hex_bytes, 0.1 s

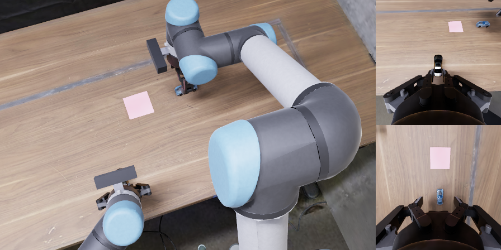R -23 1044 619, -4 100 -2, -35 1 94, 85. L -162 1047 291, -15 87 47, 95 0 30, 23. Camera 1135, 0 91 41, 100 0 0

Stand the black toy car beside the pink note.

8C37D77AF7FA8728060008977B084476880D910FF6
